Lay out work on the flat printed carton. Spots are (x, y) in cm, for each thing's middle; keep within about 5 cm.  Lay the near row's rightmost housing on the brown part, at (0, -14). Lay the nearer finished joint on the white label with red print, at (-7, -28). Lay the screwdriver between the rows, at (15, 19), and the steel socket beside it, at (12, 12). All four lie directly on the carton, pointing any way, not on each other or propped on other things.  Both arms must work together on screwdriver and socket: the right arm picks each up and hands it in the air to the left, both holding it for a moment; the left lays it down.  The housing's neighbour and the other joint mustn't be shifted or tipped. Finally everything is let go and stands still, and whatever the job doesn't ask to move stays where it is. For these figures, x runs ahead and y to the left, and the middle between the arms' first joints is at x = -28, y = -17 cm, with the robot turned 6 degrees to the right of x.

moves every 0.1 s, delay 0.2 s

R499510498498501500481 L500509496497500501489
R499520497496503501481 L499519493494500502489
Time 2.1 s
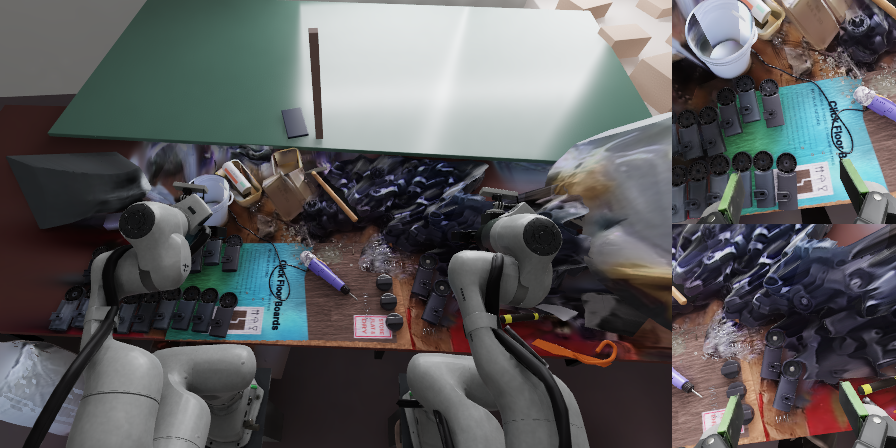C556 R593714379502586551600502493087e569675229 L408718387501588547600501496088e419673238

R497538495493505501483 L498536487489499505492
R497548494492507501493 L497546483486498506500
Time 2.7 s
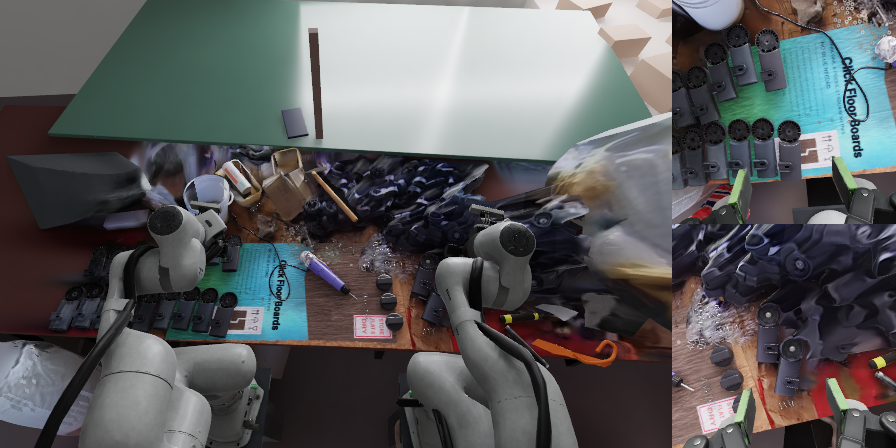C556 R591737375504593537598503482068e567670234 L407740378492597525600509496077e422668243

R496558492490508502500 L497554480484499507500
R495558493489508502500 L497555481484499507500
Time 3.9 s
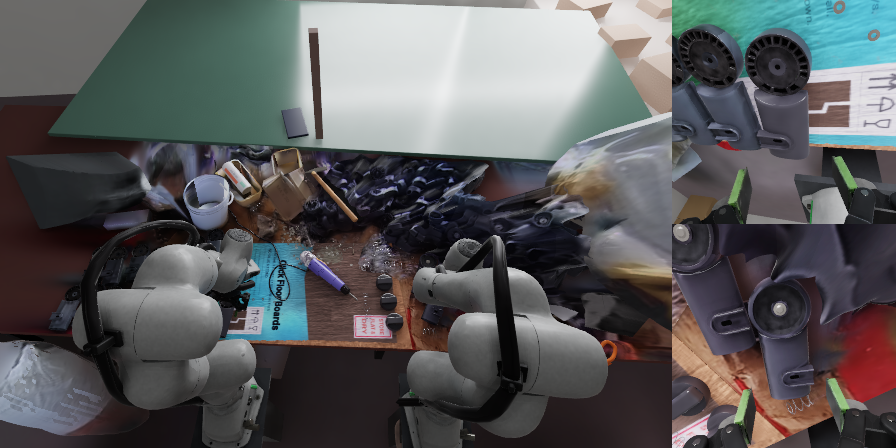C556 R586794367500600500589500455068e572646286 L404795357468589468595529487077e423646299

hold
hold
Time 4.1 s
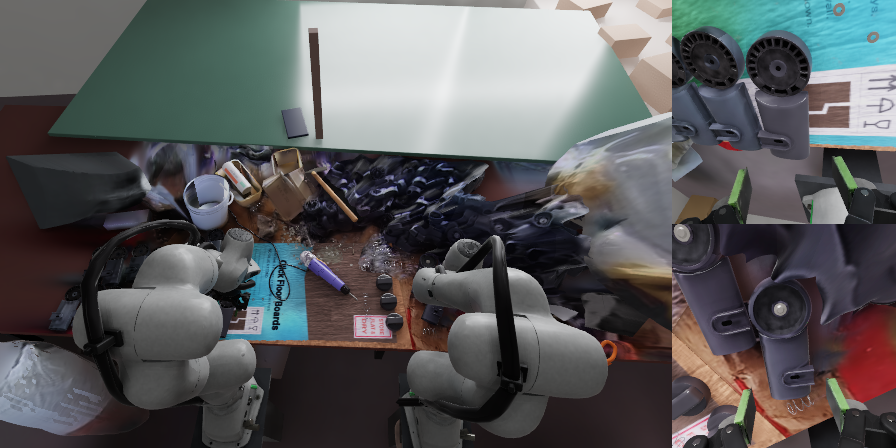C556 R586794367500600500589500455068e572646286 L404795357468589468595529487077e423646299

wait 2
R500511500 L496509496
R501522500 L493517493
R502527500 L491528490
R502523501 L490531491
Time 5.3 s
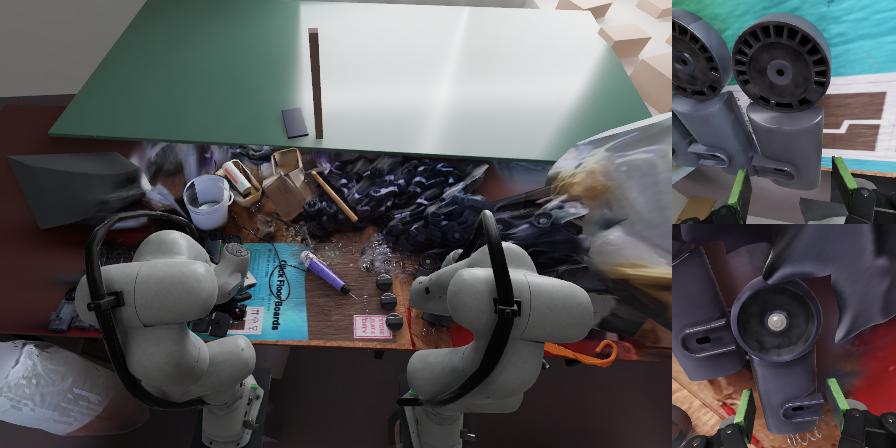C556 R587809366500600500589500455068e576648308 L399808352467589468595530487077e418647314

R500504501
R500501501
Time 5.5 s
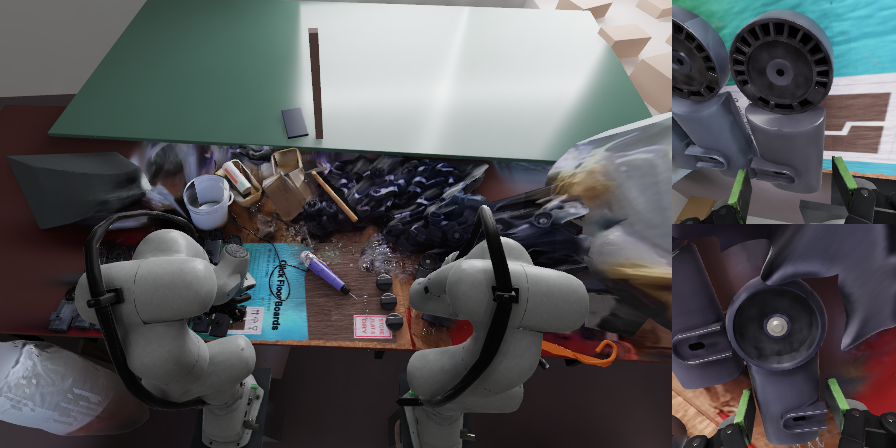C556 R587811366500600500589500455068e577649312 L399808352468589468595530487077e418648315

hold
hold
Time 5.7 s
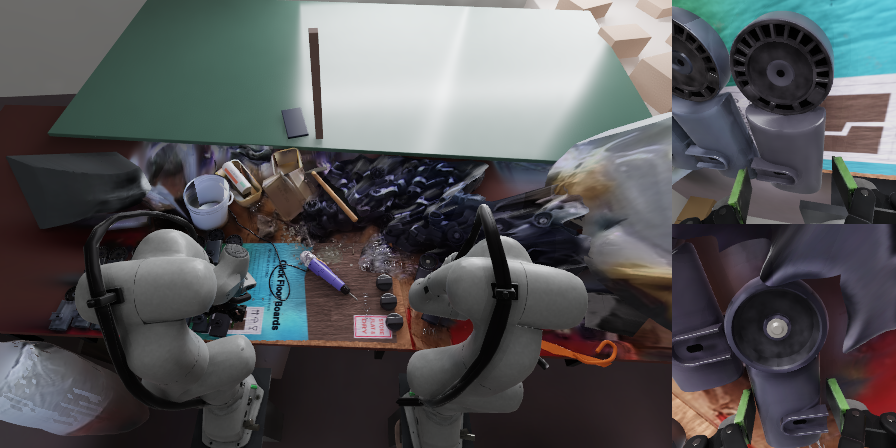C556 R587812366500600500589500455068e577649313 L399808352468589468595530487077e418648315

R500501501500500500460 L500501500500501500460
R500500501500500500460 L500501500500501500460
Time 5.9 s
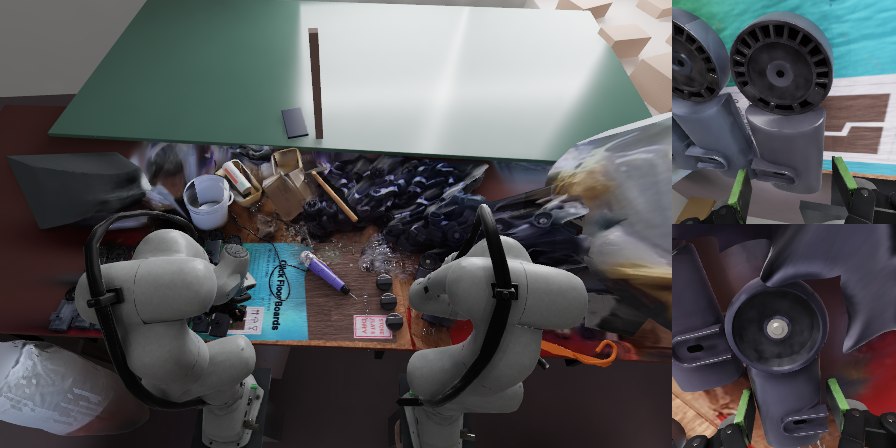C556 R587812366500600500589500455068e577649313 L399808352468589468595530487077e418648315

R501500501500500500460 L500500500500500500460
R501501500500500500460 L500500499500500499460
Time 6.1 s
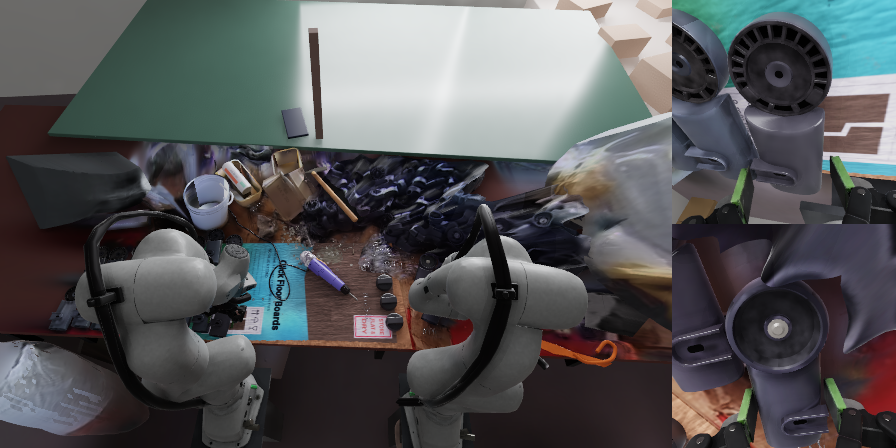C556 R587812367500600500589500455061e577649313 L399809352468589468595530486068e418648315

R500501500500500500460 L500500499500500499460
R500501500500500500460 L500500499500500500460
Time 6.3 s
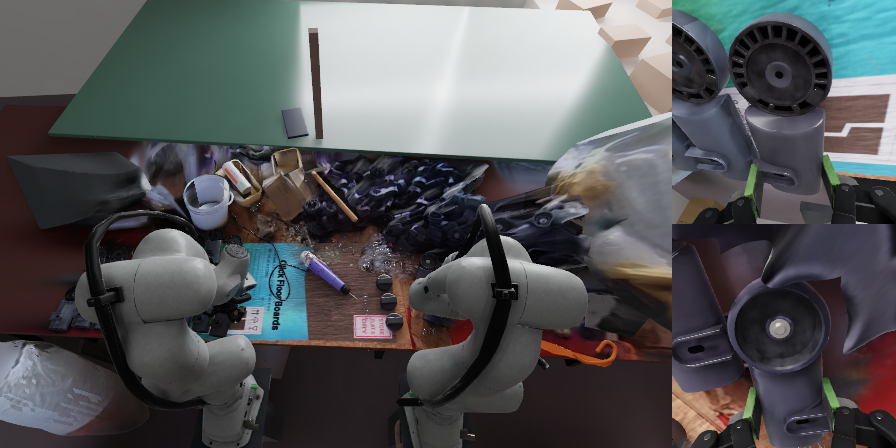C556 R587812367500600500589500455057e577649313 L399809352468589468595530486056e418648315

L500500499500500500460
hold
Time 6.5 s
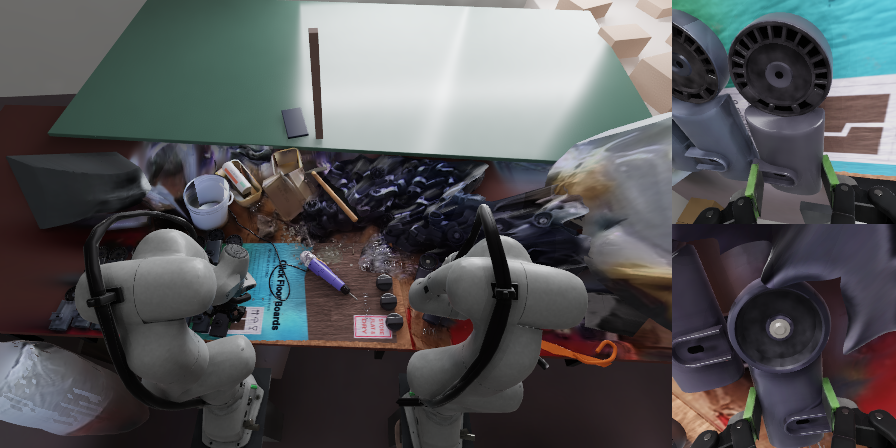C556 R587812367500600500589500455057e577649313 L399809352468589468595529487056e418648315

R500489500 L500496499
R500477500 L500491499
R499456500500508500490 L500482500
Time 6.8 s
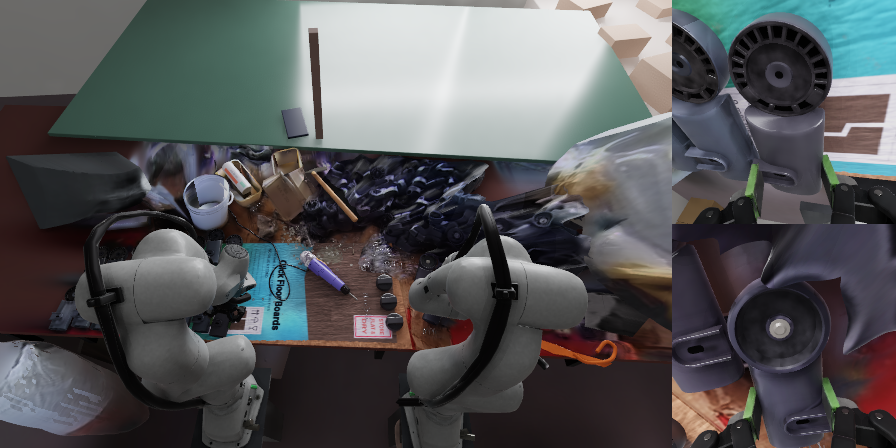C556 R587811367500600500589500455057e577649311 L399809352468589468595529487056e418648314

R498445498499516500490 L500476501
R476455500499521499490 L501470500
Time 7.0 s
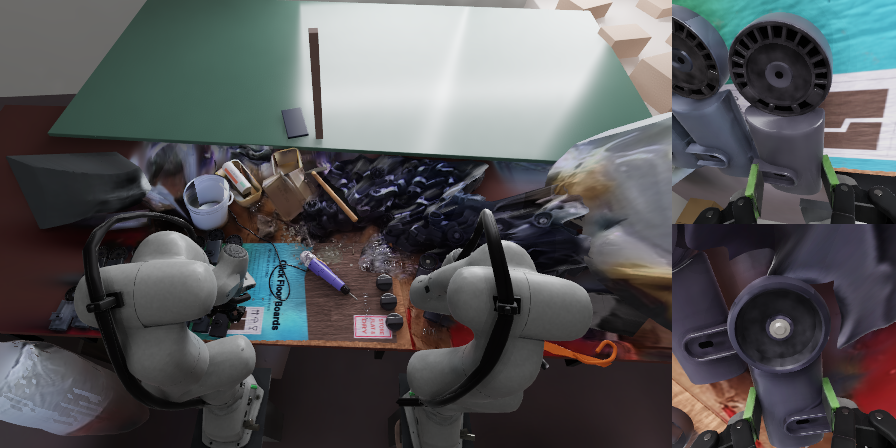C556 R587806367500600501588501453057e575647303 L399807351468589468595529487056e419647311

R456471504499523499490 L501467499
R437492507500522499490 L511469501500499500490
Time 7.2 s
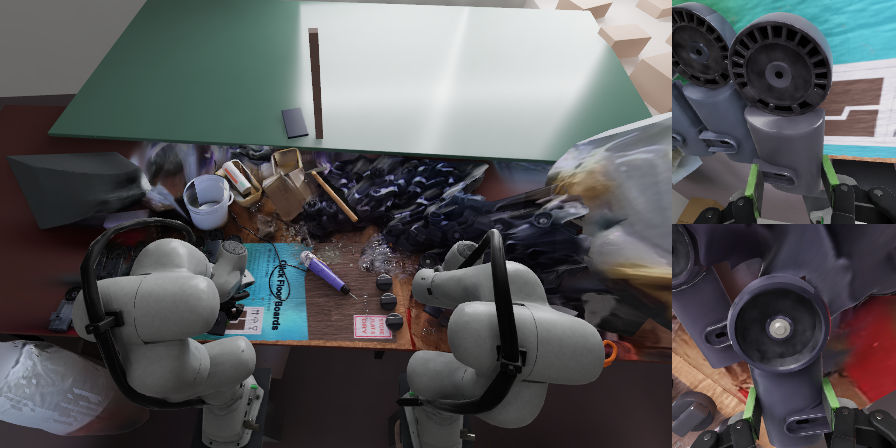C556 R585794367499600500581501441057e572646289 L399802352468589468595529487056e421646304

R437497507500522500490 L522474501
R437500499500523500490 L534486502
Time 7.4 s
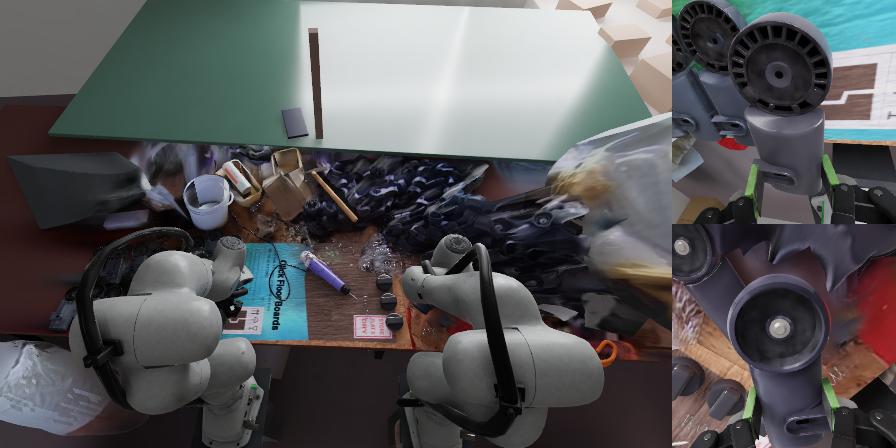C556 R574790369500600500570500428057e569647282 L399795352468589468595529487056e424646295

R436500491500524500490 L536492503499498500490
R439499480500523499490 L537497503
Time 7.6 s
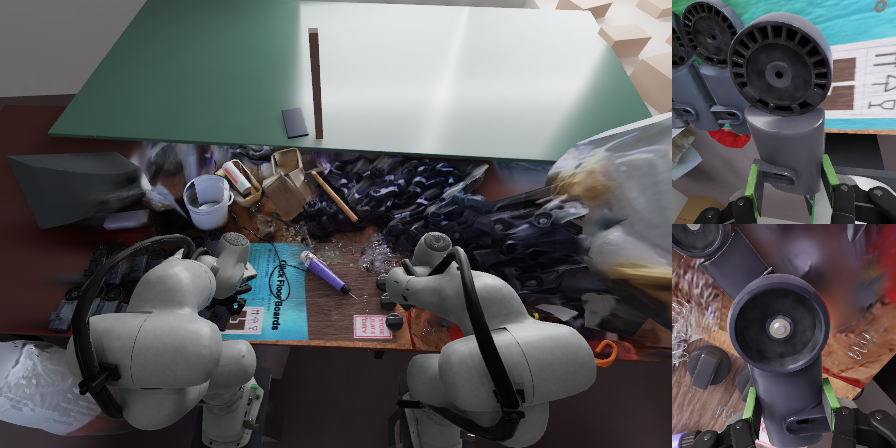C556 R561790370500600500557500418057e567647282 L404791352468589468595529487056e425647289

R441499473500522499490 L537498504
R445499467500522499490 L538499504
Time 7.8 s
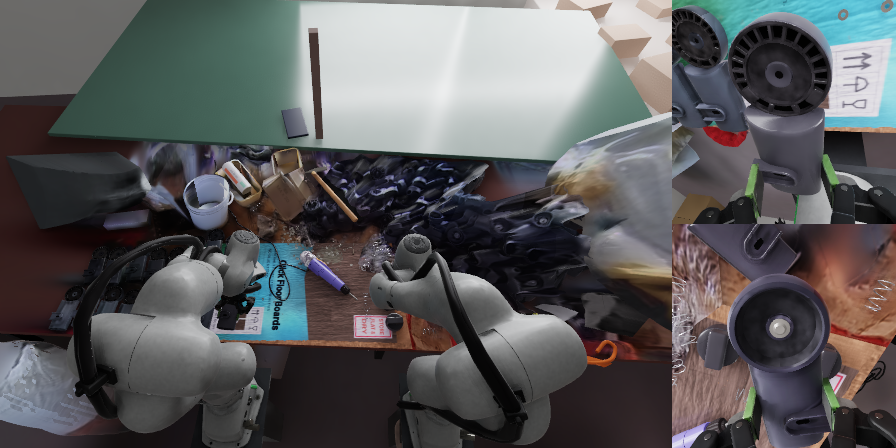C556 R547790367499600500541500409057e565647281 L412790352469589468595529488056e425647288

R447499464500521500490 L538499503500499500490
R451506464500521500490 L537499503
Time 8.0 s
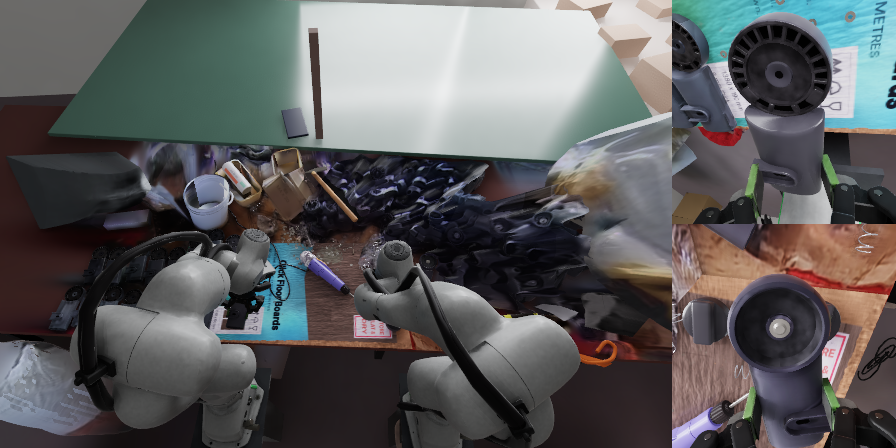C556 R535790362500600500526500403057e564648278 L419790353469589468595529488056e425647290

R453513466500522499490 L537498503500498500490
R472532480501513499490 L538499503
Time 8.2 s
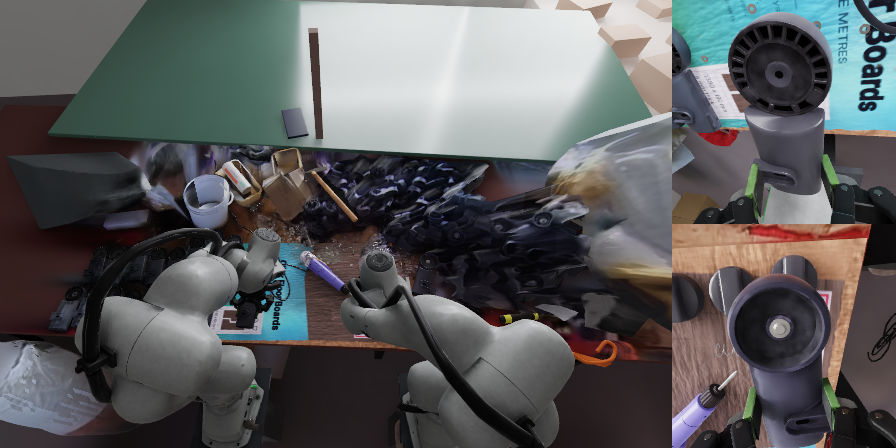C556 R524790354499600500510500401057e563648275 L427790353469590468595529489056e426647292

R488544494501503500490 L538499503
R503540504 L536499503499499501490
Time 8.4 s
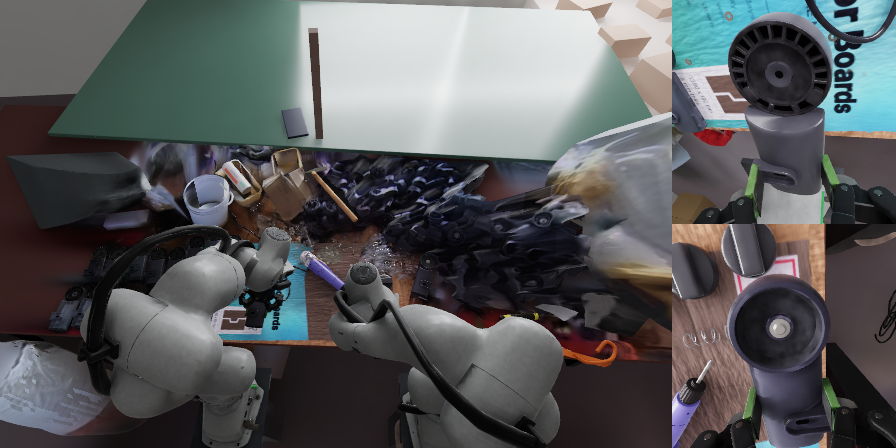C556 R515794347500600500497500400057e560648278 L434790354470590468595529490056e426646294

R500526503 L534498503
R500512502 L528499503
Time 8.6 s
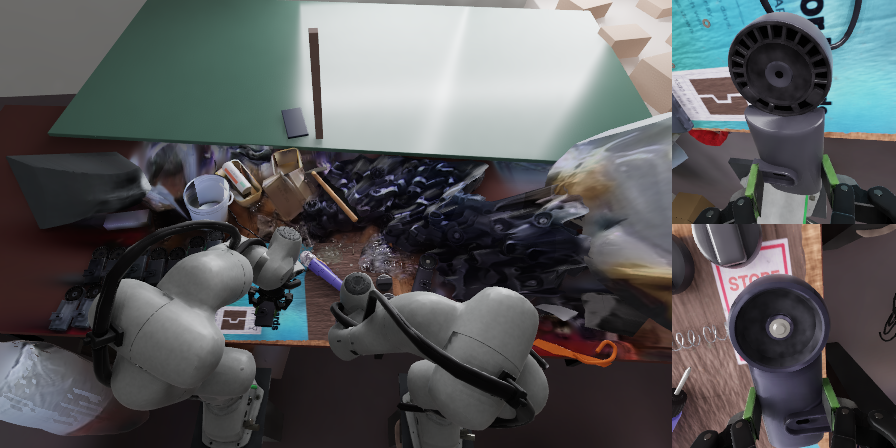C556 R513803346499600500495500400057e557648290 L442790354470590468595529491056e427646297

R501510500 L524499502500499500490
R501509501 L517499501
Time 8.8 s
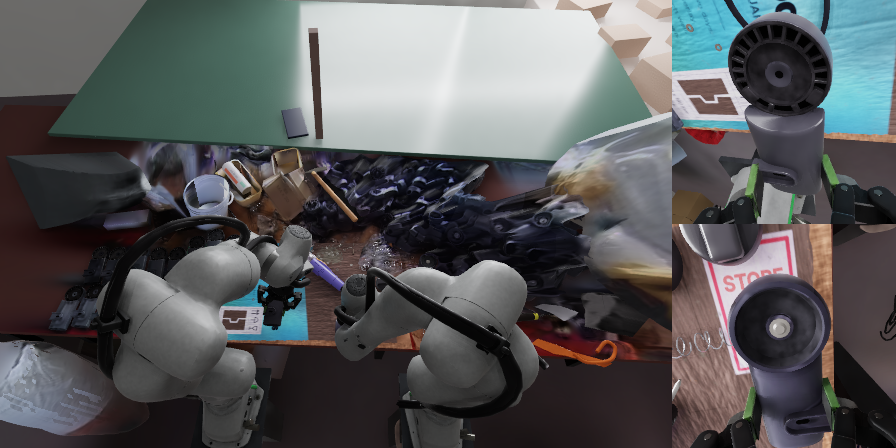C556 R513807347499600500496499400057e557648302 L448790355469589467595529491056e428647301

R501507502 L513498501
R501503502 L507499500
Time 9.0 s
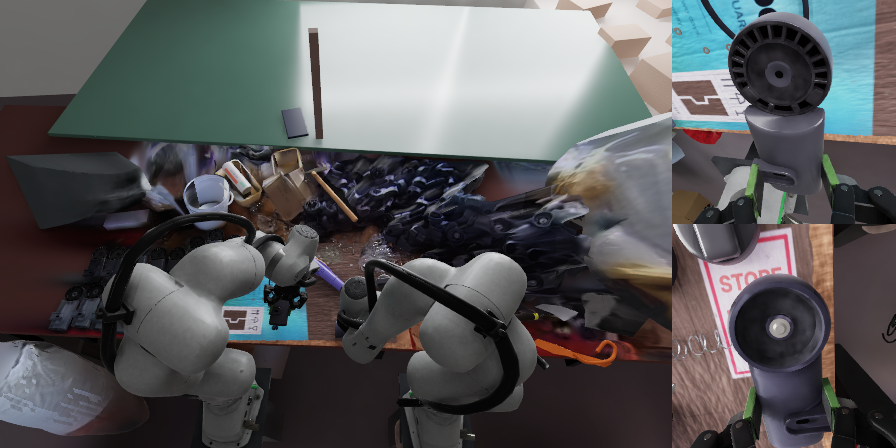C556 R513810346500600500496500400057e558649307 L453790355469589467595529492056e429647303

L503499500
hold
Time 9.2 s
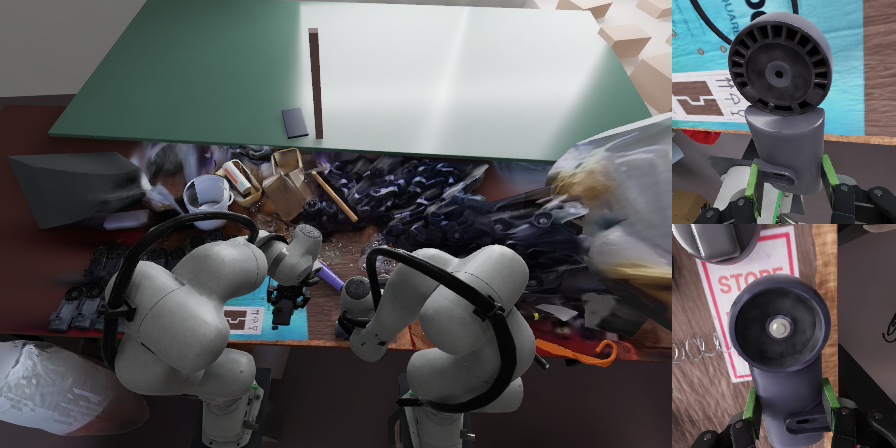C556 R513811347499600500496500400057e560650311 L455790355469589467595529492056e429647304

hold
hold
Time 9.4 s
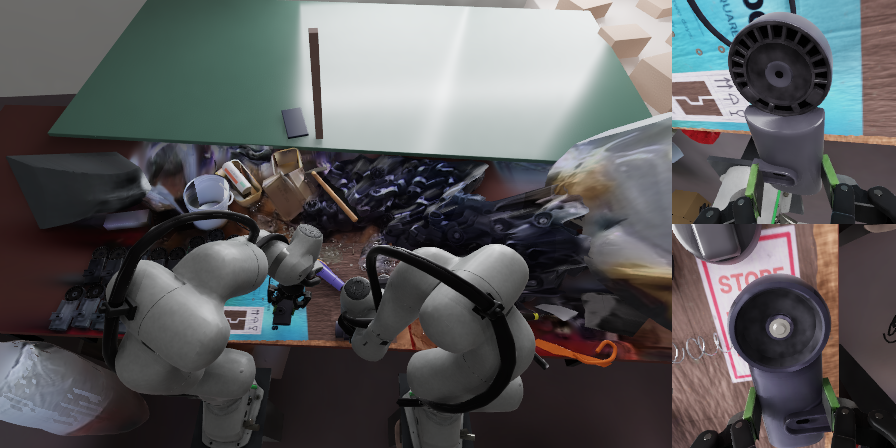C556 R513811347500600500496500400057e560650312 L455790355469589467595529492056e429647304

hold
hold
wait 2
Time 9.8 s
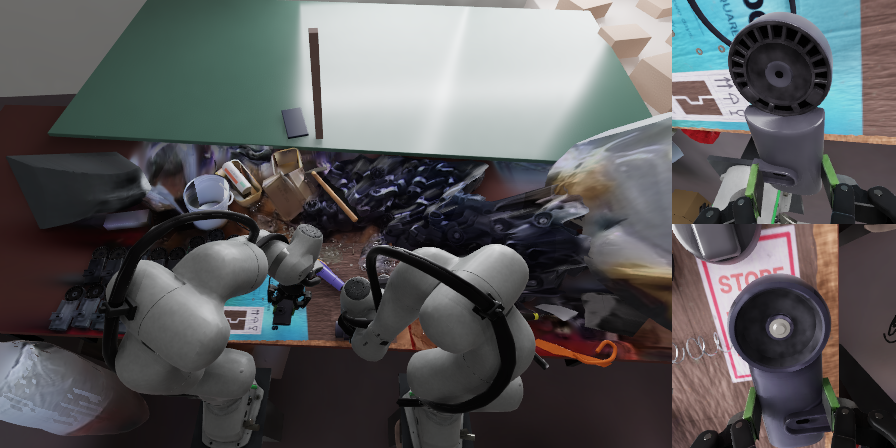C556 R513811347500600500495500400057e560650311 L455790355469589467595529492056e429647304

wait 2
R500500500500500500524
R500500500500500500524
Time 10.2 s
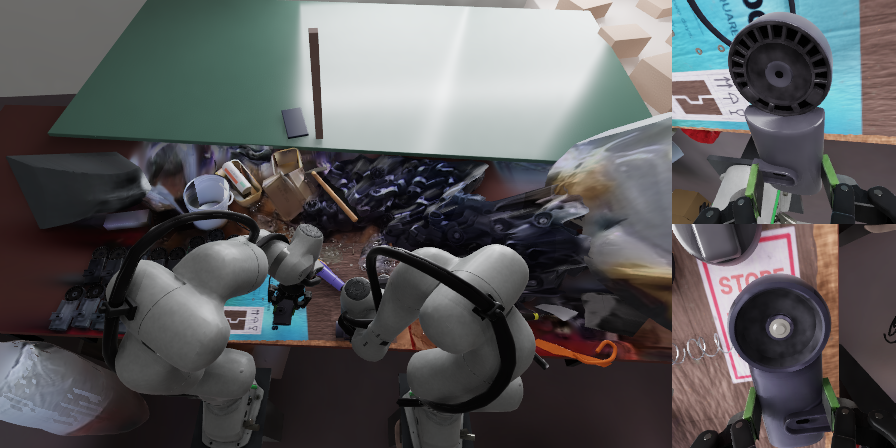C556 R513811347500600500495500400057e560650311 L455790355469589467595530492056e429647304

R500489500500500500524
R500478500500500500516
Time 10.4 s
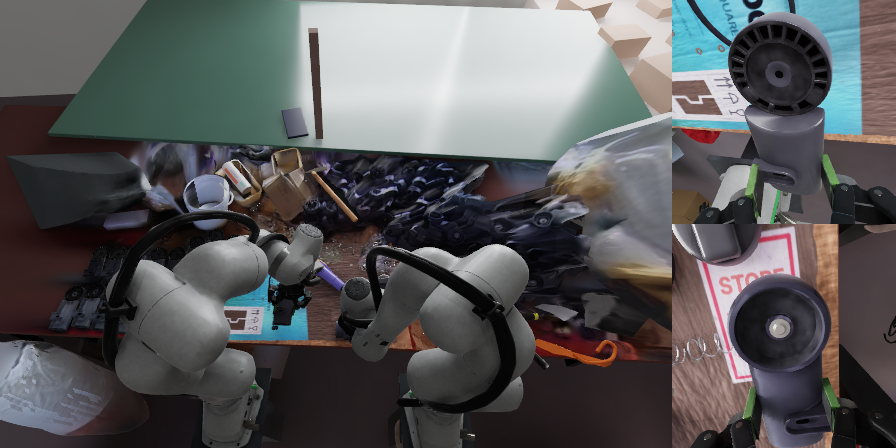C556 R513811347500600500495500400061e560650311 L455790355469589467595530492056e429647304

R502456501500500499507e490494393 L505500500
R502439499e504502374 L510500500
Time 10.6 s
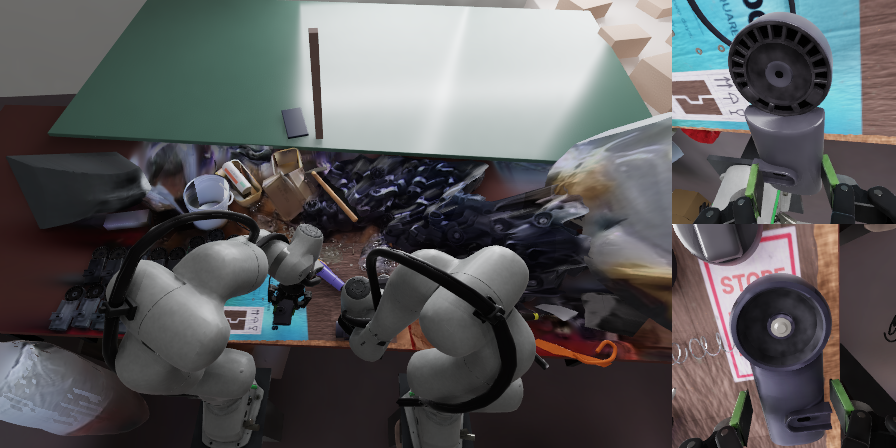C556 R514810347500600500495500400077e559649307 L455790355469589467595530492056e429647304

R508429510499502502500e515509383 L518500501
R513429519498504504500e518515411 L523501501
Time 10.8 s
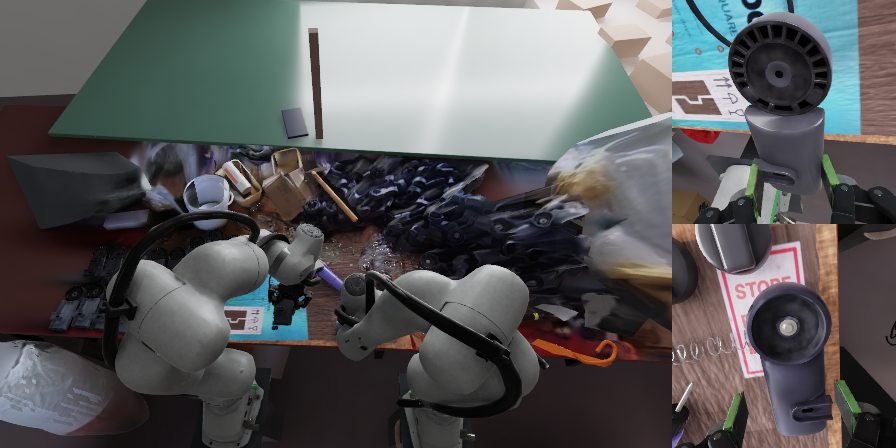C556 R516804349503600501494502400081e557648292 L456789355470589467595529492056e429647304

R530457533497506502500 L530501502
R539482543497508500500 L534501502
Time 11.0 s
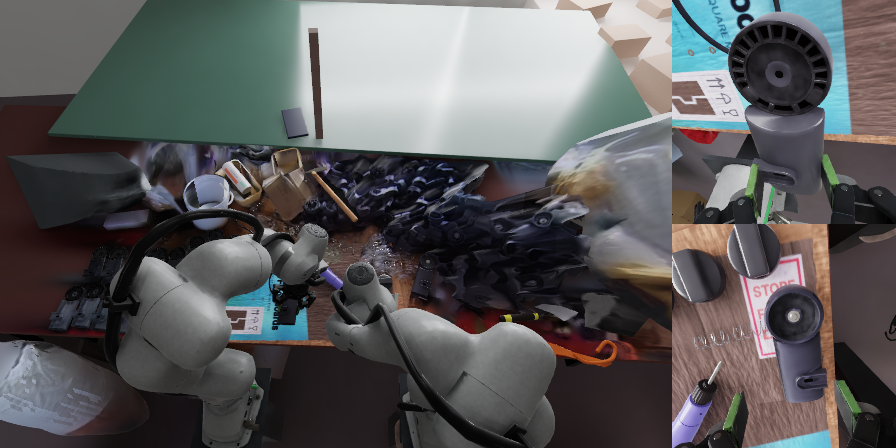C556 R517788351501600502492502400081e559650270 L460789356470589467595529492056e430647306

R542489546498509501500 L537503503
R542485542500508500500 L537505504
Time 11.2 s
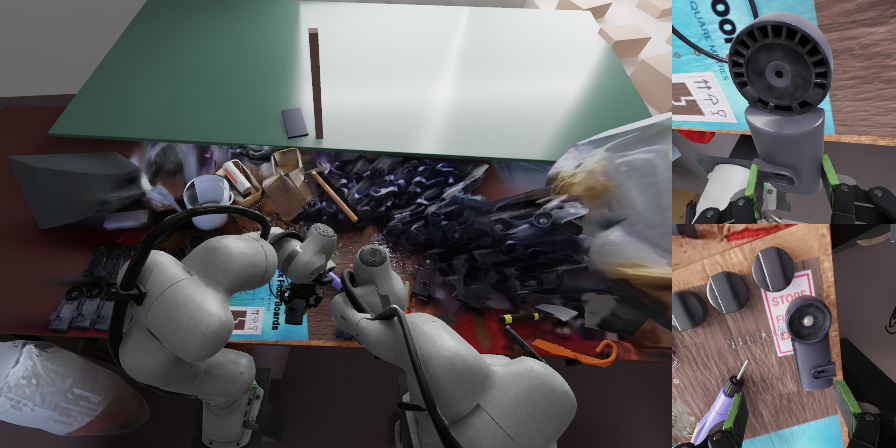C556 R525780359500600501486501401081e560652264 L467789356470589467595529492056e431648310

R549490533500508499500 L531515504
R553493530499509500500 L524522503
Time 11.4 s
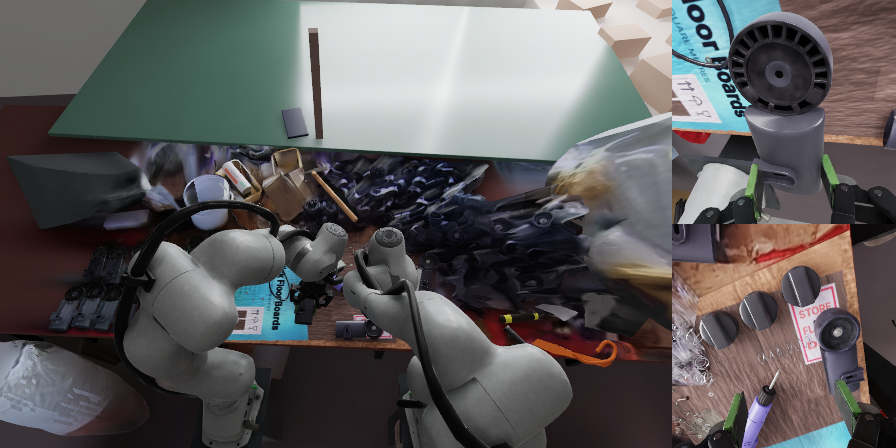C556 R534777368500600501479501402081e558650269 L474790356470589467595529492056e433649315

R557497522499509501500 L511527502
R558499518499508500500 L503526502
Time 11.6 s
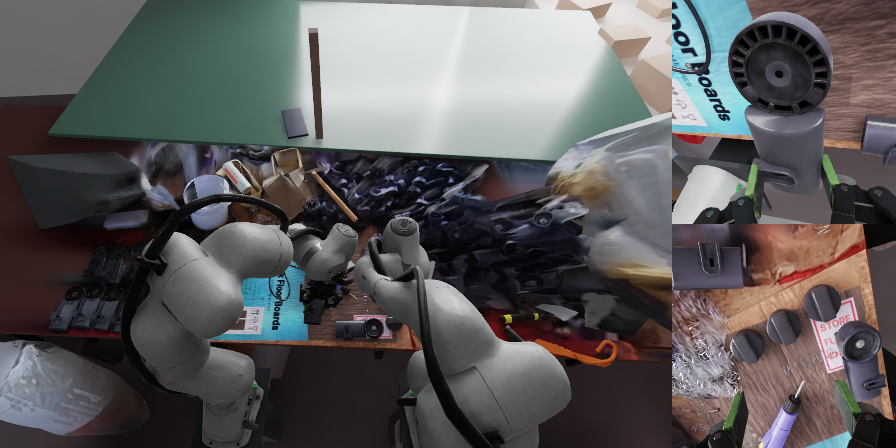C556 R545775375501600501472501404081e557650272 L481793356470589467595529492056e435651321

R560502509499508500500 L498519502
R561503506500508500500 L500516502
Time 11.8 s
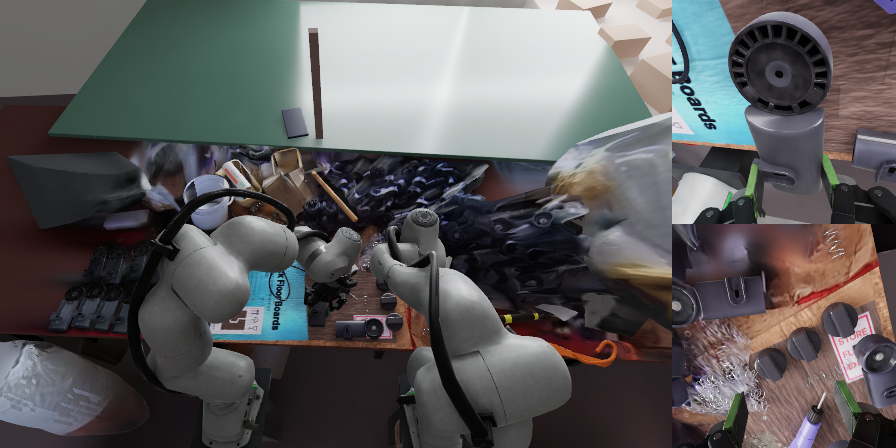C556 R558775379500600501466501406081e557649276 L483798356470589466595529492056e436653327

R563503500500508500500 L500512501
R562504496500509500500 L500512501
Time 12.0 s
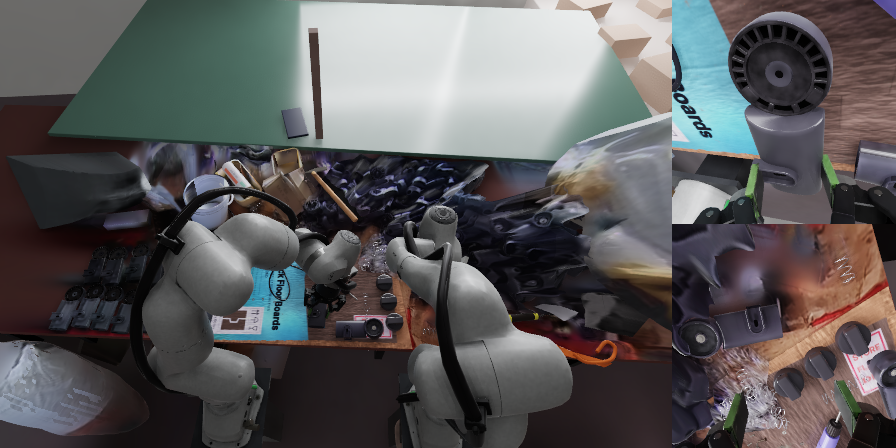C556 R570775381500600500459500409081e558648279 L482802357470589466595529492056e437655330

R560504491499509500500 L500510501
R561504488499508500500 L500509501
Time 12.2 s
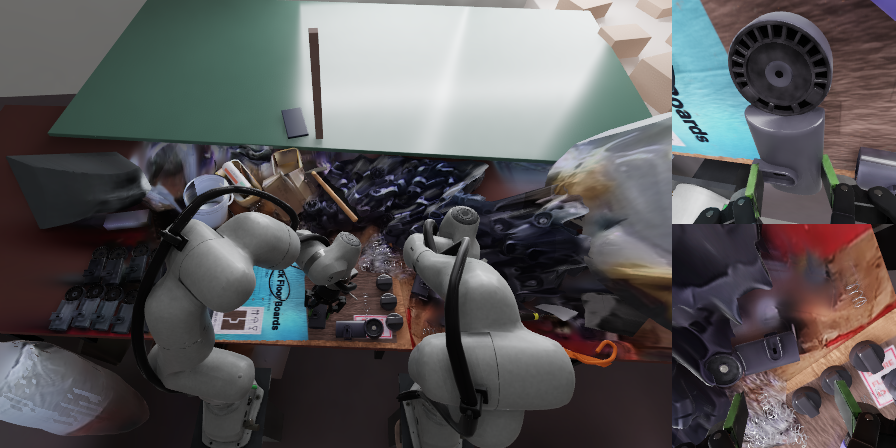C556 R584776380500600501453501412081e559648282 L483804356470589466595529492056e437656332

R559506482500509500500 L500507502
R557507478500511500500 L499506502
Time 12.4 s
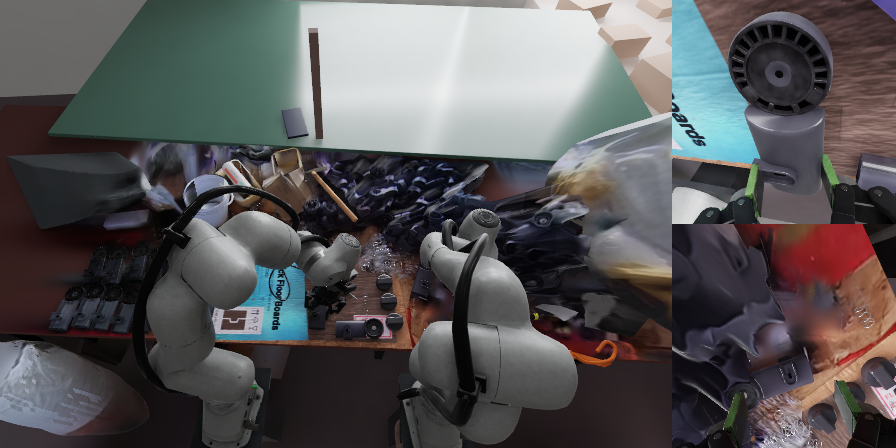C556 R597776377500600500447500415081e560647284 L483806356470589466595529492056e438657334

R554513471500510500500 L500506501
R551516469500509500500 L500505501
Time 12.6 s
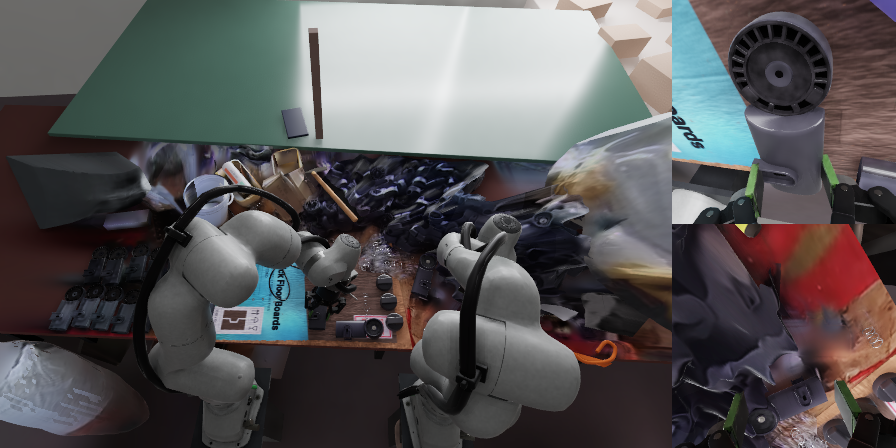C556 R609777373500600500440500420081e562647286 L483807357470589466595529492056e438657334

R549521466500509500500 L500504501
R547523465500509500500 L499502501
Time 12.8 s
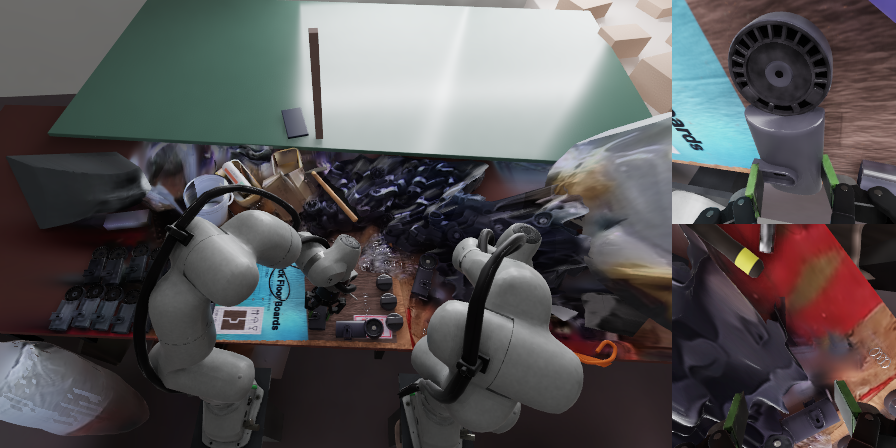C556 R620780367500600500434500425081e564647287 L483807357470589466595529492056e438657335

R545525464500508500500 L499502501
R544525463500507500500
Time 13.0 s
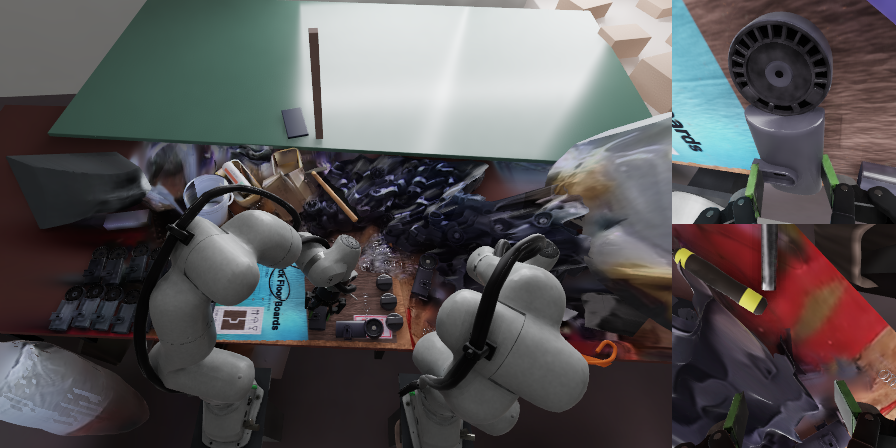C556 R630784359500600500429500430081e568646290 L483808357470589466595529492056e438658335

R541525463500506500500
R538525465500505500500
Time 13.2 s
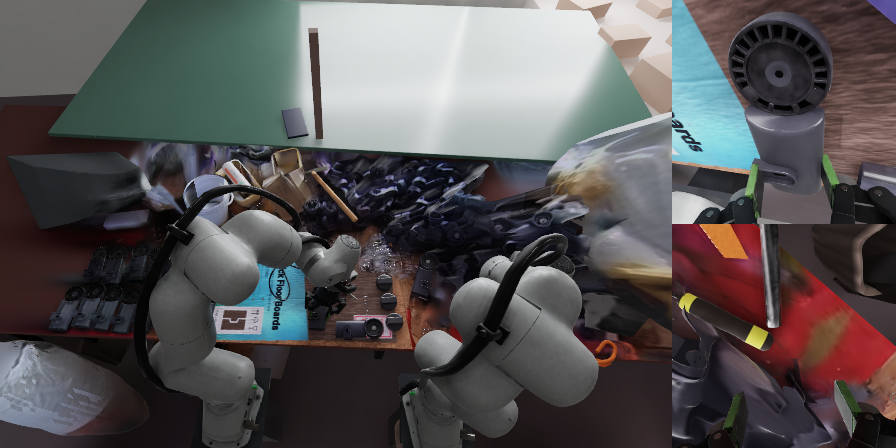C556 R639789351500600500424500435081e573646293 L483808357470589466595529492056e438658335

R528519475500504500500
R519514483499503500500
